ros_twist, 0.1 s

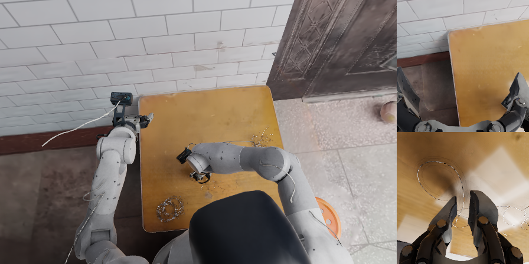R 393 22 13, 0 0 -100, 61 -79 0, 14. L 560 251 358, 81 -11 -58, -14 -99 0, 126. Camera 45 56 1300, 40 -3 -91, -10 -99 -2

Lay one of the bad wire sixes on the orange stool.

right_twist: {linear: {x: 0.005, y: 0.000, z: -0.008}, angular: {x: 0.01, y: 0.02, z: -0.06}}
right_gripper: {position: 0.006}
left_twist: {linear: {x: 0.000, y: 0.000, z: 0.000}, angular: {x: 0.00, y: 0.00, z: 0.00}}
left_gripper: {position: 0.126}
